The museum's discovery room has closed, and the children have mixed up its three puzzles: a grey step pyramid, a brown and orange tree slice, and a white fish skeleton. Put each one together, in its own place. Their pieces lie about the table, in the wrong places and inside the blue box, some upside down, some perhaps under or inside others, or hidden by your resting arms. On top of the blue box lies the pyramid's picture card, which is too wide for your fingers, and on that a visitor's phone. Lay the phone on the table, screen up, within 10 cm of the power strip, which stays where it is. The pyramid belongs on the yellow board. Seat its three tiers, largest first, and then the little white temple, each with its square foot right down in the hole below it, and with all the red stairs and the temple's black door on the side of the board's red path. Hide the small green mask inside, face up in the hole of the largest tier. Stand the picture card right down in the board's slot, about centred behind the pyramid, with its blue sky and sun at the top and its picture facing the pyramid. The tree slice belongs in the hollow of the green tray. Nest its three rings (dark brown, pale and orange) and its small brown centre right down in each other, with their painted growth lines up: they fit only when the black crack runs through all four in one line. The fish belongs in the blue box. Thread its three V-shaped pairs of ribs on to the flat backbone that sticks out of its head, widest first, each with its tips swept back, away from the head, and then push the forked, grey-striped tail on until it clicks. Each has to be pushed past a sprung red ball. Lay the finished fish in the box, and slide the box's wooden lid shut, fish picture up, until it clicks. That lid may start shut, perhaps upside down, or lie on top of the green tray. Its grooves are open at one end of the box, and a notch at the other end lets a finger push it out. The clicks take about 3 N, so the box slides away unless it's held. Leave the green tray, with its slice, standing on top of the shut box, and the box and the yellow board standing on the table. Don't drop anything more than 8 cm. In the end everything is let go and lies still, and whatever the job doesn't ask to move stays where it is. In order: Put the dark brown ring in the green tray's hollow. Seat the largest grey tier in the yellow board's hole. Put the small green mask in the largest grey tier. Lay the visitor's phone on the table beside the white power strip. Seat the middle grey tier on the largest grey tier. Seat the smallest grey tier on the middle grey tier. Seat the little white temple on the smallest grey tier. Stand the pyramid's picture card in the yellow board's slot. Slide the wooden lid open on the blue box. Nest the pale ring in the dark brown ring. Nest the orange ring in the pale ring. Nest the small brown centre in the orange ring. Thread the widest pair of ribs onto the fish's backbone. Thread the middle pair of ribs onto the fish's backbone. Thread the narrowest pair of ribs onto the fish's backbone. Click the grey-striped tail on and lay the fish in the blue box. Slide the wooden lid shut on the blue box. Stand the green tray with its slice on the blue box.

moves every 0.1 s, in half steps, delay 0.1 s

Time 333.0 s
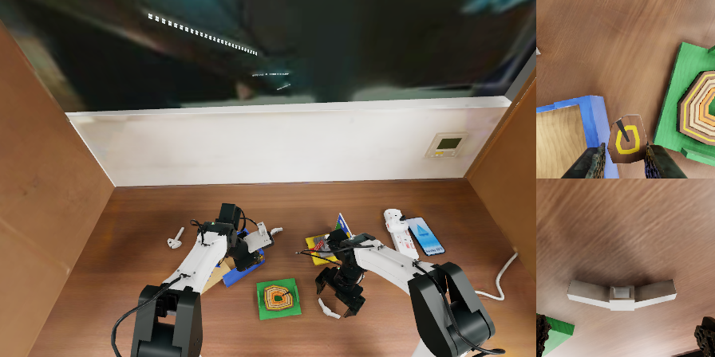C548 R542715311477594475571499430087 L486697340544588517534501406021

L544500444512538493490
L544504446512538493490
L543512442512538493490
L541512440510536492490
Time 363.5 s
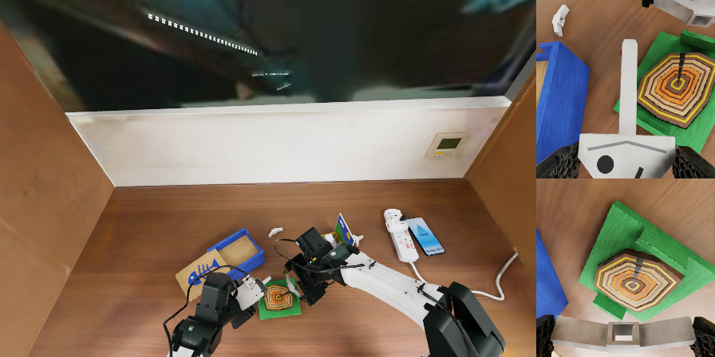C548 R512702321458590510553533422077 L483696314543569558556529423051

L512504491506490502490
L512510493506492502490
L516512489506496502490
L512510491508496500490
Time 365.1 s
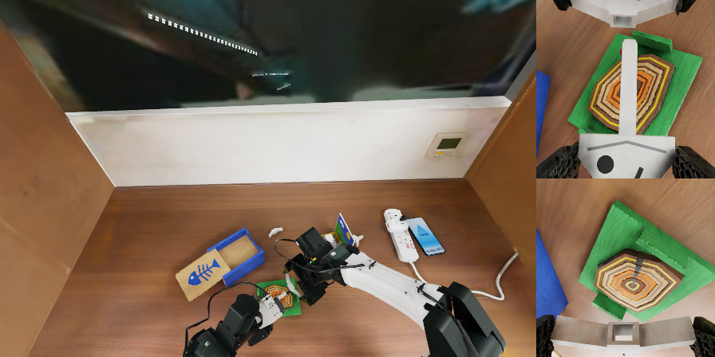C548 R512702321458590510553533422077 L492703307543569558553533422051

L498496504
L498498504
L498498502
hold
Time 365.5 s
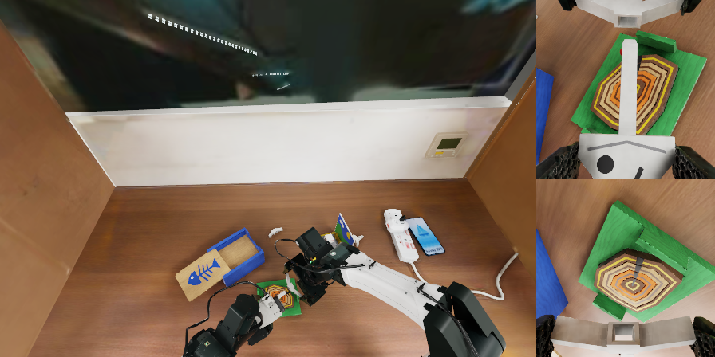C548 R512702321458590510553533422077 L491703307542569559553534423051

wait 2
R496500496
R492502492
R488502491
R492504490498500500490
R494504492
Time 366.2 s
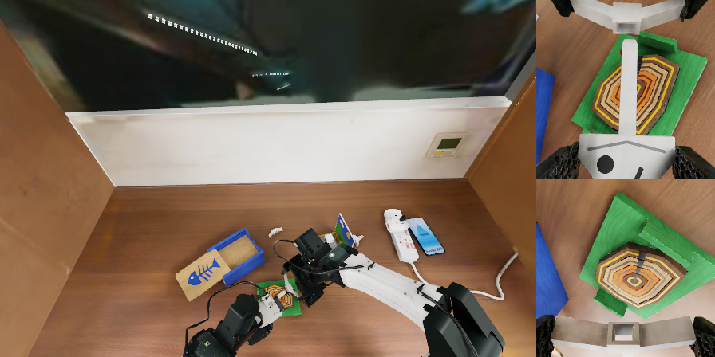C548 R511702321457590510553534423077 L491703307542569559554534423051

R498506494
R498506494
R502506496
R502506496
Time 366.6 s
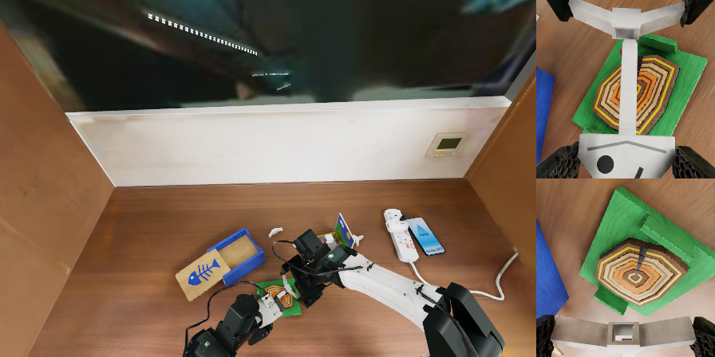C548 R510701320457590510553534422077 L491703307542569559554534423051

R502506496
R502506496
R502506496
R502506498
R502504500
hold
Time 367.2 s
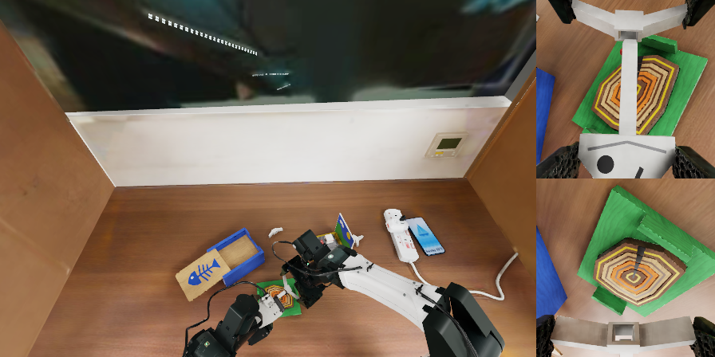C548 R510702320457590509553534422077 L491703307542569559554534423051

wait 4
R496500496
R492498494
R490500492498500502490
R490500492
R492500496
R494498496
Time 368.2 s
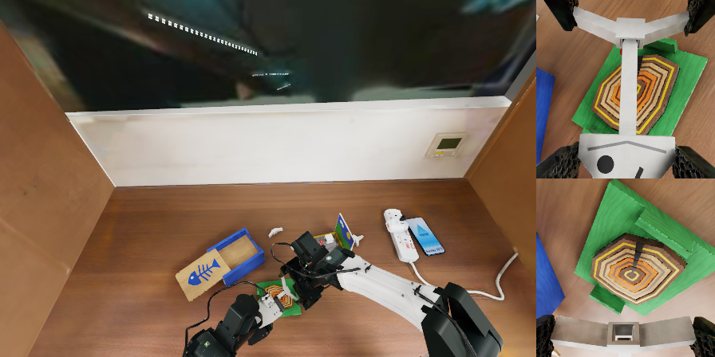C548 R509702319457590509553533422077 L491703307542569559554534423051

hold
hold
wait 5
R494498496
R488500493
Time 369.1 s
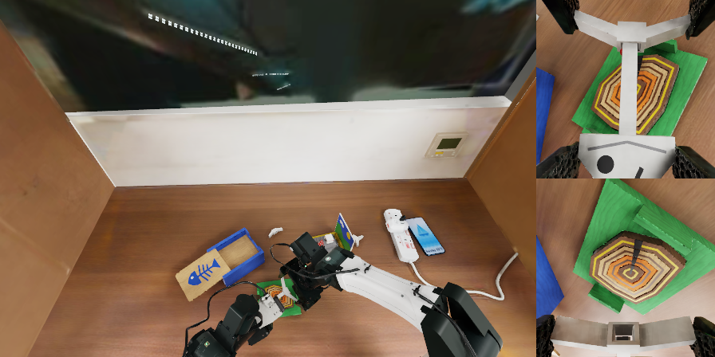C548 R508702318457590509553533422077 L491703307542569559554534423051

R483502489
R483502487500502498490
R479502485
R475500481
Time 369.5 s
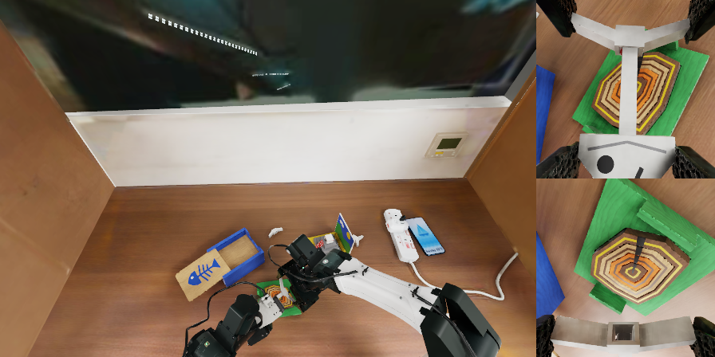C548 R507703318458590511553534422077 L491703307541569559554534423051

R477500483
R479498487
R484498493
R486496495
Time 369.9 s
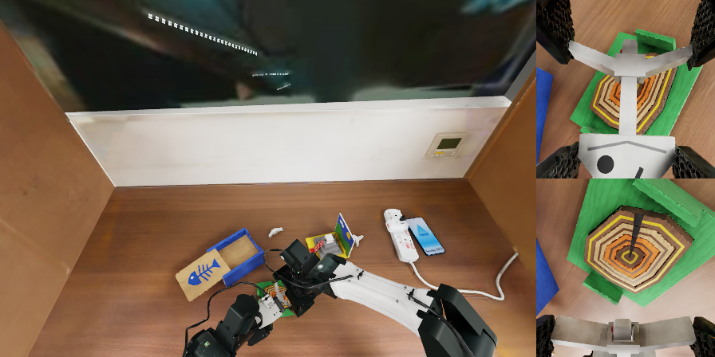C548 R503703314458590509553533422077 L491703307542569559553534422051

R484496495
R484496495
R488494499
R492494500
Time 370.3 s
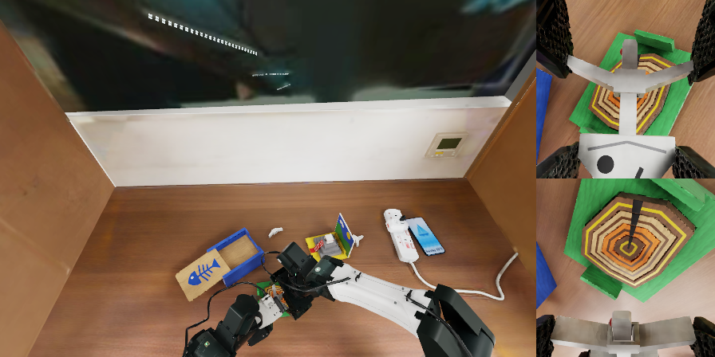C548 R502703313458590509553533422077 L491703307542569558553533422051

R492494502
R492494502
R492494502
R496494502
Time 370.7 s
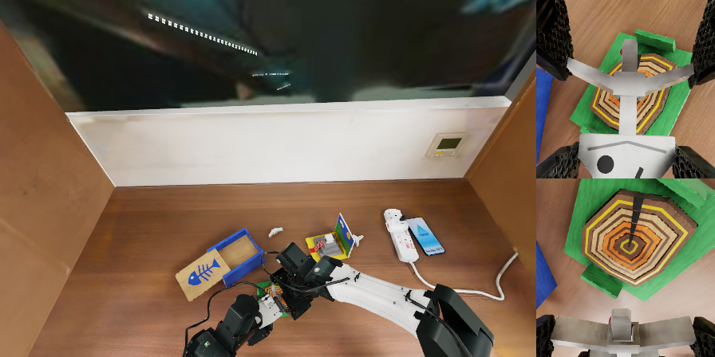C548 R501703313458590509553533422077 L491703307542569559553534422051

R498496502
R500496502
hold
hold
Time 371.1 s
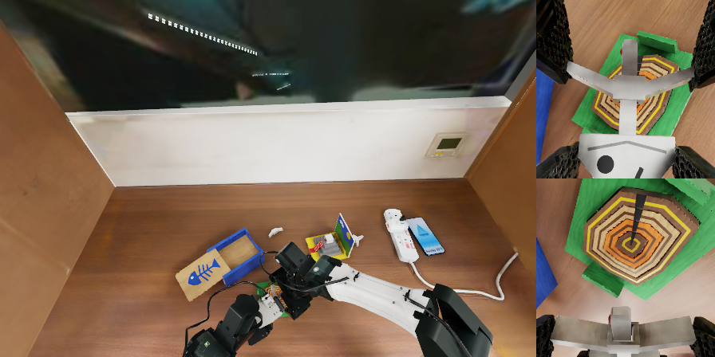C548 R501703313458590509553533422077 L491703307542569559554534423051

hold
R500498502500498500514
R500498502500498500512
R498498502500500500508
hold
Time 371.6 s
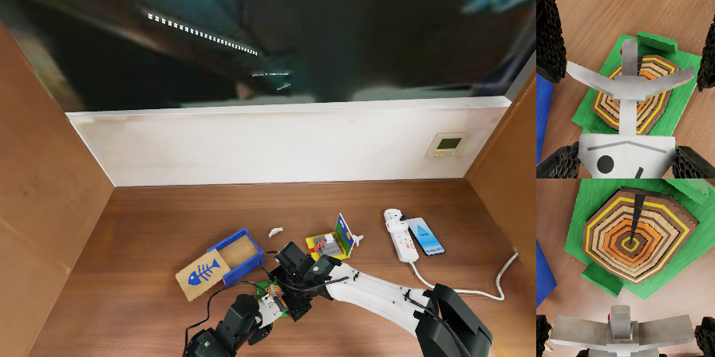C548 R501703313458590509553532421087 L491703307542569559554534423051

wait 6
R506488502502498504500
R510474502502496506500
R520464501502496506500
R528450507502498506500
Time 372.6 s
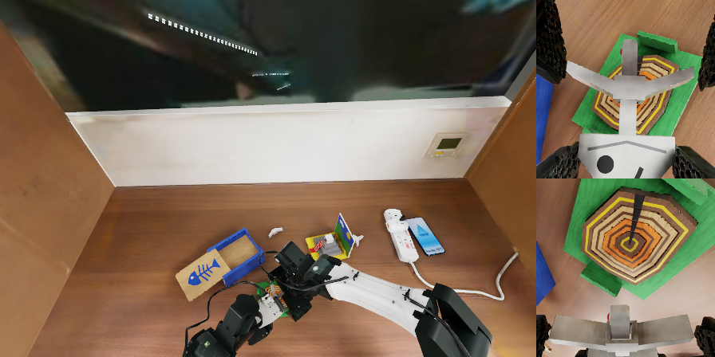C548 R501703313459591508554531422087 L491703307542569559554534423051

R533436511506498508500
R533434511506498510500
R529458531518490499500
R528482549528482489500
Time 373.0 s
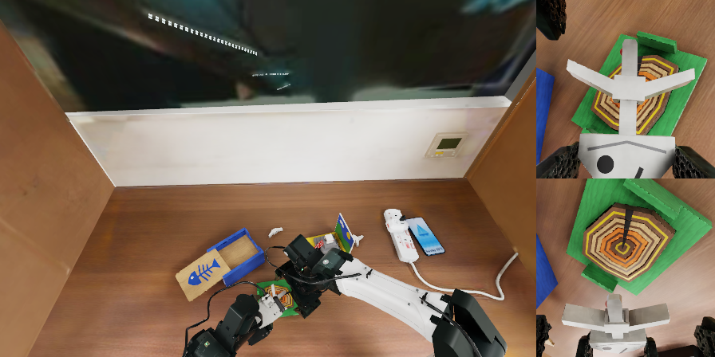C548 R507697314460591507554531422087 L491703307542569559554534423051

R519492565537474484500
R513500575543470482500
R512506578545470480500
R512506578545470480500
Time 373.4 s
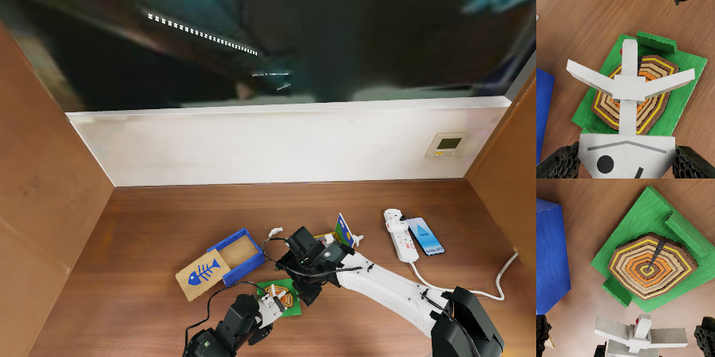C548 R508696322462591517565539435087 L491703307542569559554534423051

R513506575543470478500
R513508575543470478500
R521524565541468474500
R529538555537468470500
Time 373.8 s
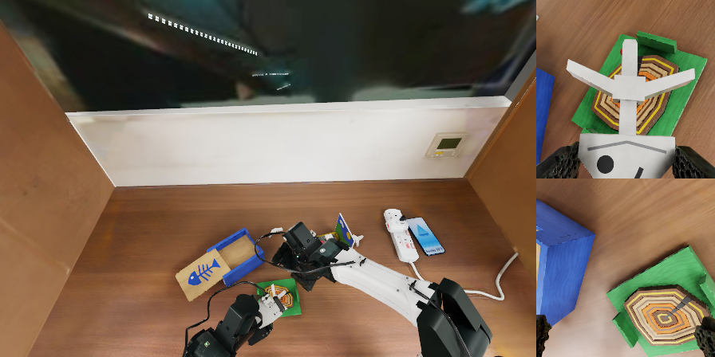C548 R507697333465589530577546456087 L491703307542569559554534423051

R528540553535468468500
R530544553535470468500
R529544555535470470500
R528542553535470470500
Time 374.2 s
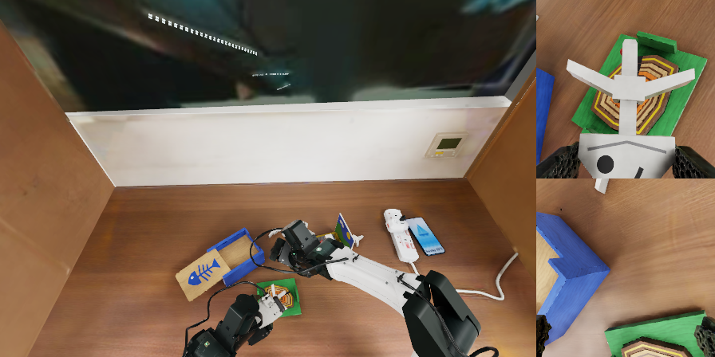C548 R506699343466584543586546479087 L491703307542569559554534423051

R526542551533470468500
R524544549533470468500
R524544549533470468500
R526546547533470468500
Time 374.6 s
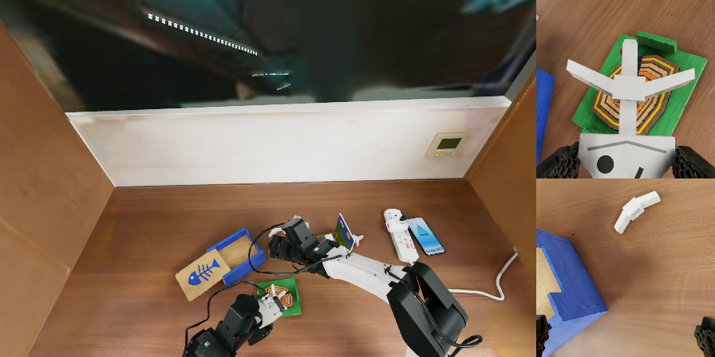C548 R506702354465576555592540502087 L491703307542569559554534423051

R520546543533468470500
R514548539531464473500
R508534548533466474500
R502522554533468476500
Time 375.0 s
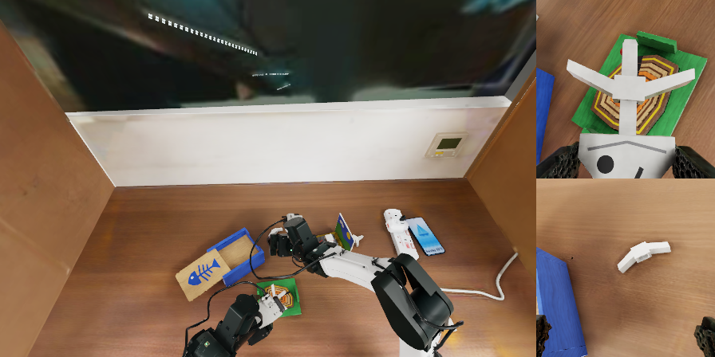C548 R505704364463567564593529524087 L491703307542569559554534423051

R504516536523476481500
R500516536525474483500
R496510542531472485500
R500512534525478487500
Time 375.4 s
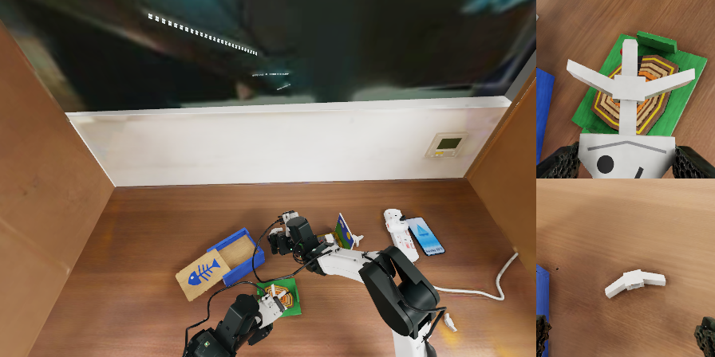C548 R504707371460560569591516539087 L491703307542569559554534423051

R503522526519480485500
R499518524520480489500
R499518524520482489500
R501518520516484491500
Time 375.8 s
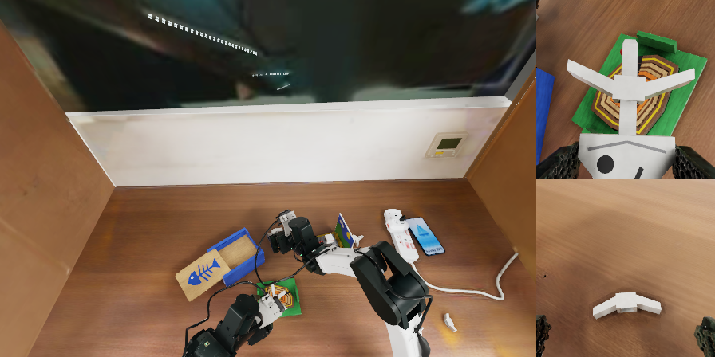C548 R503710375456554572587505549087 L491703307542569559554534423051

R501512514512486493500
R498506510508492498500
R494506508
R490508506502500502500
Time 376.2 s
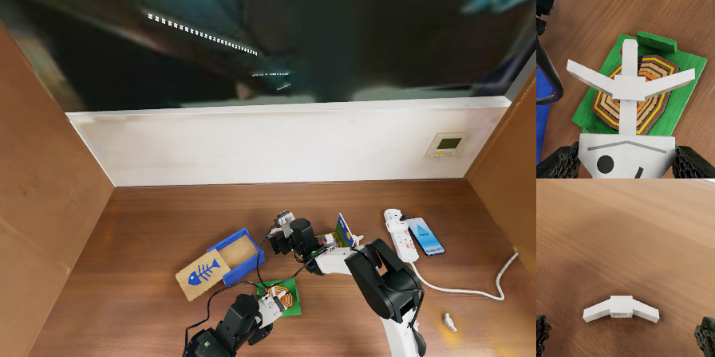C548 R503713377454552572584499554087 L491703307542569559554534423051

R488510505
R494506504
R496500502
R496496502
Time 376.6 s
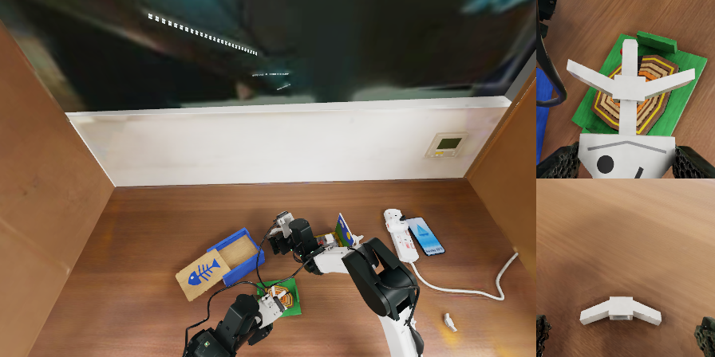C548 R502715378455552572584499554087 L491703307542569559554534423051

R496496502
R496496502
R496496500
R496498500
hold
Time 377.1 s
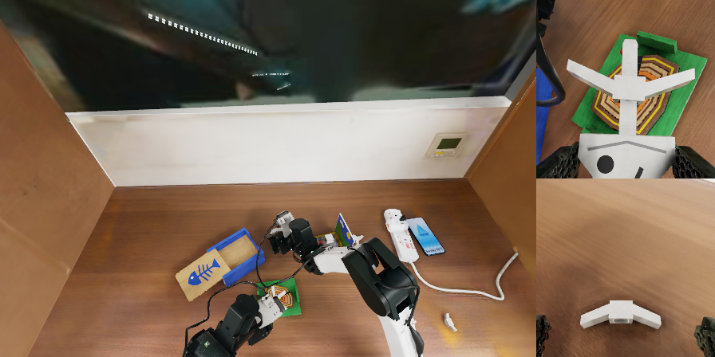C548 R502714378454551573584499554087 L491703307542569559554534423051

hold
hold
hold
hold
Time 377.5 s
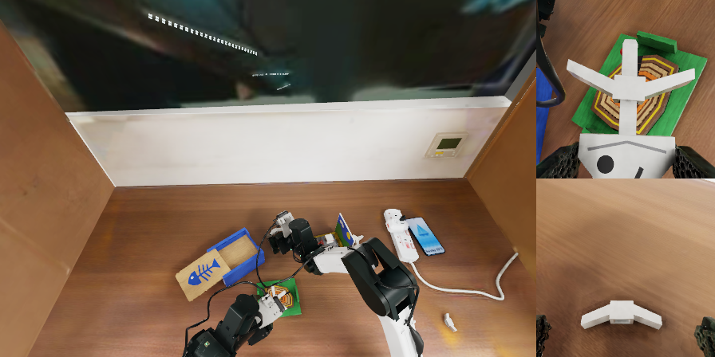C548 R502714378454551573584499554087 L491703307542569559554534423051

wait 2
R498514504
R496526506
R496528506
R496526504
R494516506
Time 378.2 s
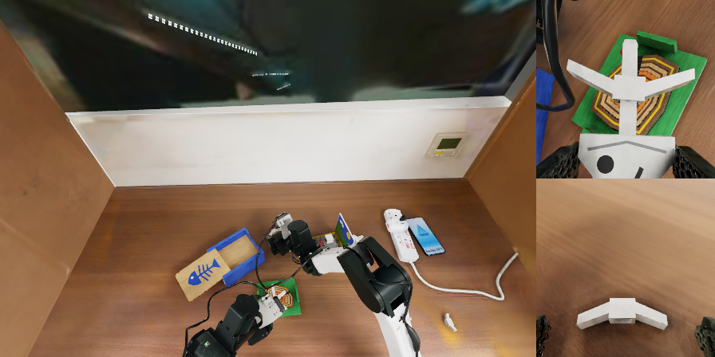C548 R501718379454551573584499554087 L491703307542569559554534423051

R494512506
R496514504
R498512502
R496512502500502502500
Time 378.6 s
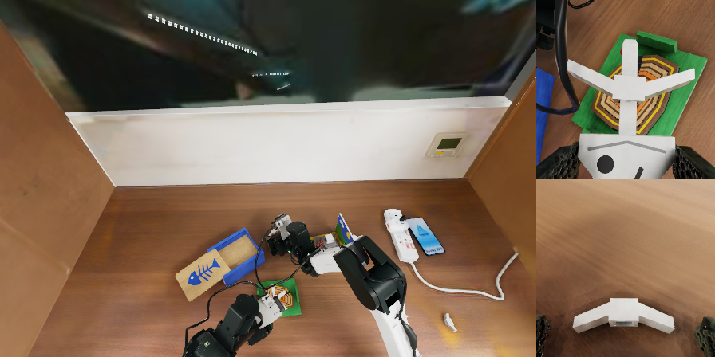C548 R501720379454551573584499554087 L491703307542569559554534423051

R494510502
R496508502
R502506504
R504502504
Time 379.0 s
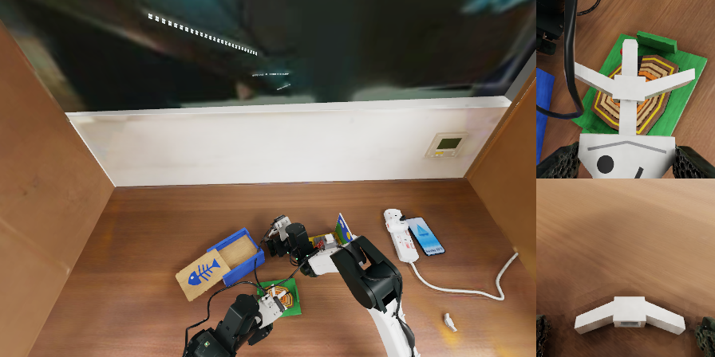C548 R499722380453550573584500554087 L491703307542569559554534423051

R504500504
R504500504
R504502504
R504500504
R506502502
R506502502
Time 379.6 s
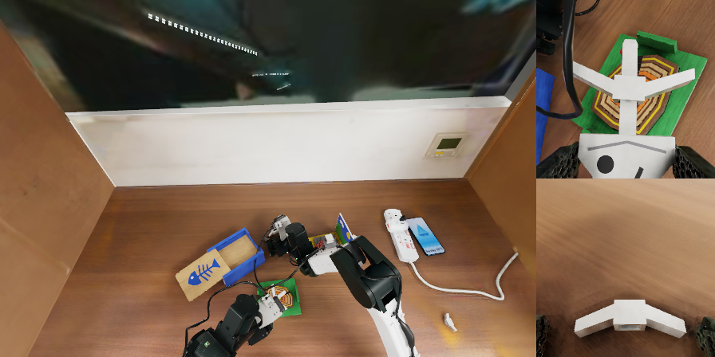C548 R499722380453550573584500554087 L491703307542569559554534423051

R506502502
R504502502
hold
R502502500500500500463
R502500500500500500463
R502502500500500500483
R500500498500500500490
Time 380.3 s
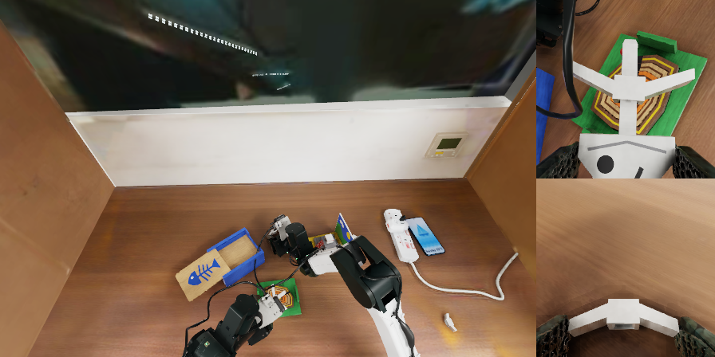C548 R499722380454550573584500554061 L491703307542569559554534423051

R500500498500500500490
R500500500500500500490
R502500500
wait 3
R498476500502498502490
R498452504506500504490
R506454496504498500490
R516458489502496496490
R517428481510484496490
R519402477518472497490
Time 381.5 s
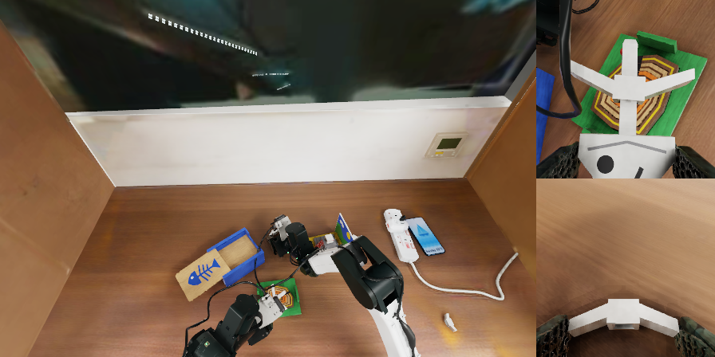C548 R500722379454551572584500554061 L491703307542569559554534423051

R515404483518474499490
R519410467520466499490
R523426443518458497490
R520444449514464497490
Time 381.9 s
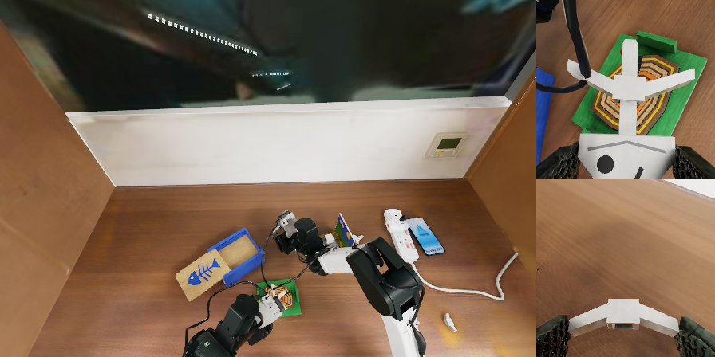C548 R504711376447547570578494562061 L491703307542569559554534423051

R520442445518462499490 L504486506502502500490
R521440433522458499490 L509472512504504498490
R519452441516464499490 L511470512504504496490
R521452437518460499490 L511468532506518500490
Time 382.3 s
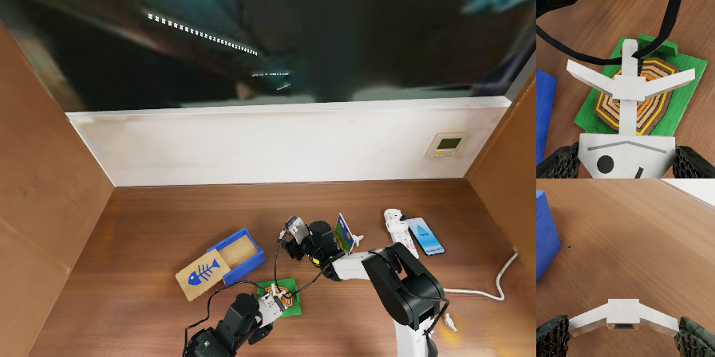C548 R509707368438545564567489573061 L492701308542568560554535423051

R525452427520456499490 L510478548502530508490
R521460435518464499490 L514480539502532506490
R519462433518460499490 L524480533502542506490
R522468421516456499490 L524480535500548506490
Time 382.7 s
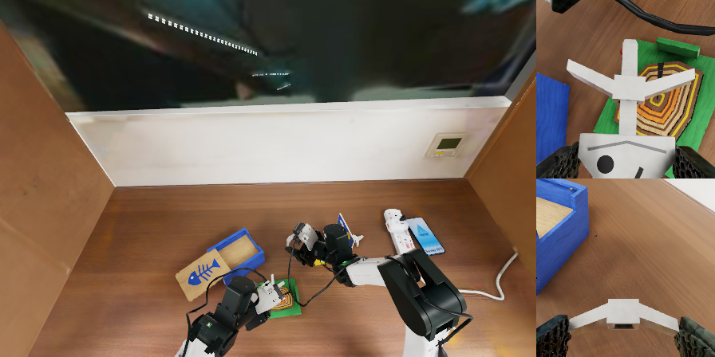C548 R514704360429543556555484582061 L490700315542572556547535419051

R523474429514462499490 L521480531502542504490
R523470423518460501490 L524478535502546504490
R524470413520454501490 L524478539502550506490
R519474427516462501490 L522480535504540504490
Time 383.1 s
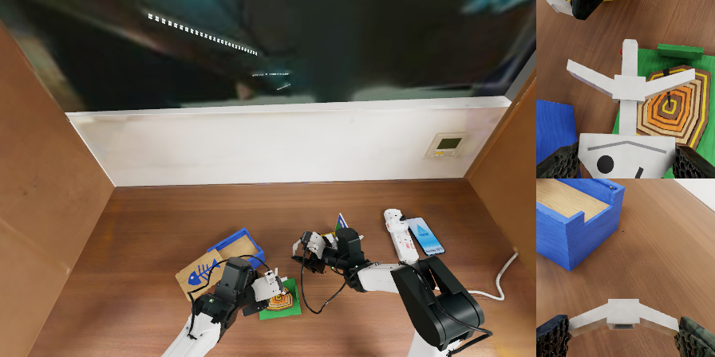C548 R518703353423541548544480588061 L491699320547575547533535412051

R519470423520458503490 L522476537506544502490
R518472415520456503490 L520478539504546504490
R519474425518462503490 L518480537504538502490
R507470430522462505490 L517480531506536500490
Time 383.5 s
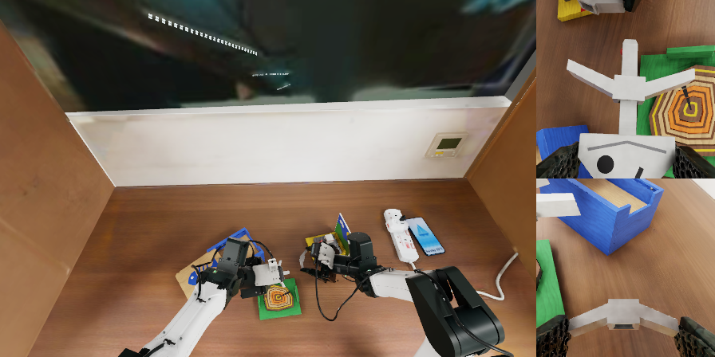C548 R523703342416541535527476593061 L493697328551579536512534407051

R499472430520464505490 L515482525504532498490
R499476430518464503490 L515484529504530498490
R499476444516470505490 L513486521504524498490
R490474462514480505490 L512494509502518498490
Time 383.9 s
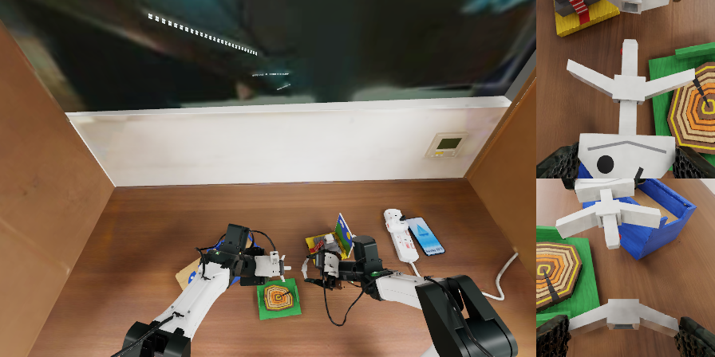C548 R524701333412540524513471595061 L494696333553580529499535406051

R483476475510488506490 L512502499500514498490
R483480479506492504490 L510506498498510498490
R481484483502494504490 L510502498498508498490
R483486489500496504490 L510498498498506496490
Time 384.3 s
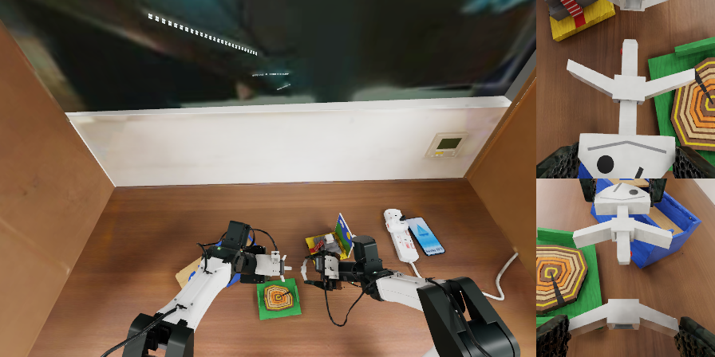C548 R522700332410538523509466594061 L495696334552581527493535407051

R484488495 L510496500498504496490
R484492499 L510496500500504496490
R486494499 L508496502500504496490
R490494498 L508496500500504496490
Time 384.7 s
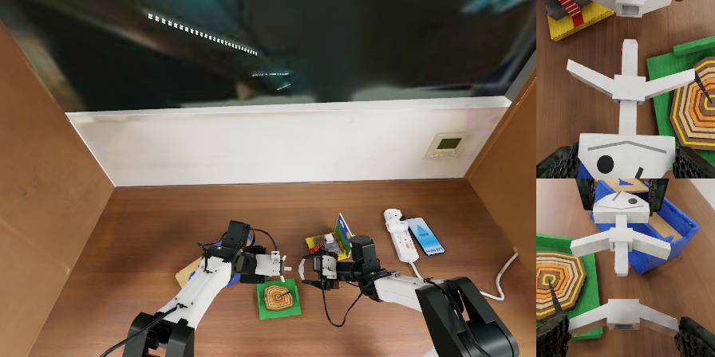C548 R521699332410538523509466593061 L495696334552581526493535406051

R492490498 L508496500
R492488498 L506498498
R492488498 L504498498
R492488498
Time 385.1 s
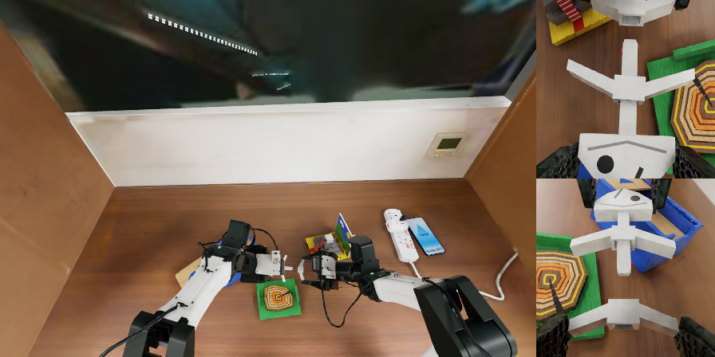C548 R520700332410538522509466594061 L495696334554580525492535407051

R494490498
R496492498
R496494496
R496494496
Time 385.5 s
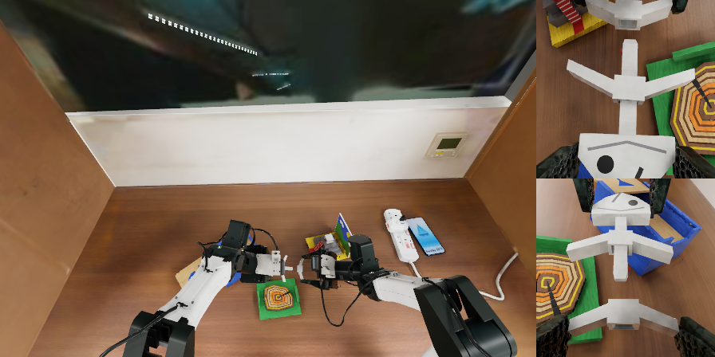C548 R520699333410538522509466594061 L496696333554580525492535407051

R498496496
R500496498
R500496498
hold
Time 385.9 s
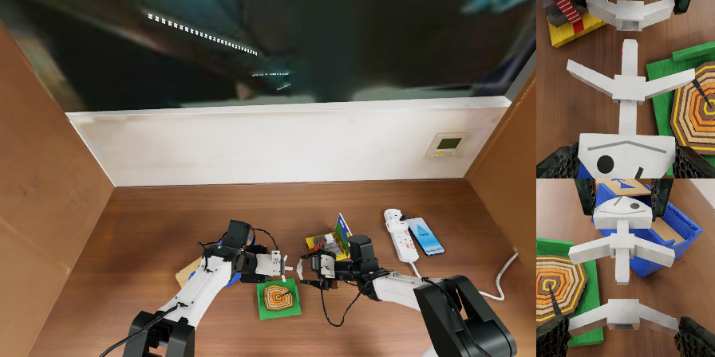C548 R519699332410537521508466594061 L496696333554580525492535407051

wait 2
R494498500
R488498501
R488498501
R490498504500500500490
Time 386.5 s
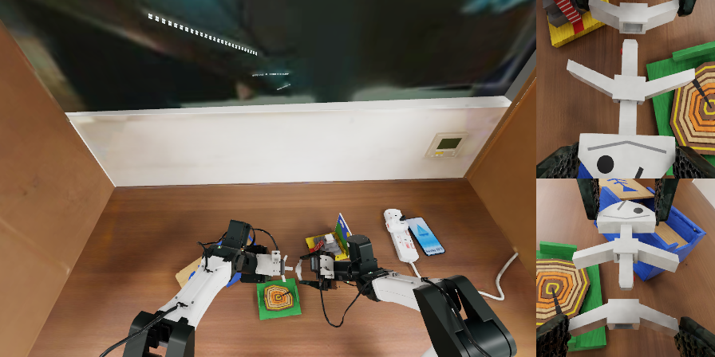C548 R518699332409537520507467594061 L496696333554580525492535407051

R494500506
R494500506
R498506502
R498506504
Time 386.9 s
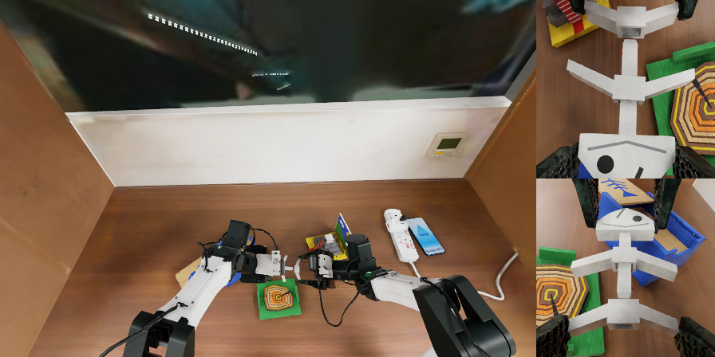C548 R517698332409536520507467594061 L496696333554580525492535407051

R500506504
R500506504
R500506504
R500506504
R500506504
R500506502
